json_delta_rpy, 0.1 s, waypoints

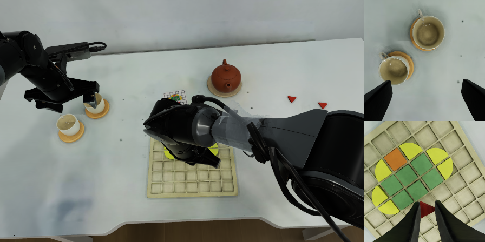R 288 8 50, 16 -15 -98, -56 -83 3, 19. L 411 288 120, 17 -2 -98, 6 -100 3, 83. Camera 20 -2 630, 54 4 -84, -3 -100 -7

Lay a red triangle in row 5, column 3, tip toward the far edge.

{"right": {"position": {"x": -5.8, "y": 23.7, "z": -2.7}, "rotation": {"roll": -1.9, "pitch": -1.1, "yaw": 1.8}, "grip": 0.07}, "left": {"position": {"x": 0.0, "y": -0.4, "z": -0.3}, "rotation": {"roll": -0.3, "pitch": 0.0, "yaw": 0.2}}}
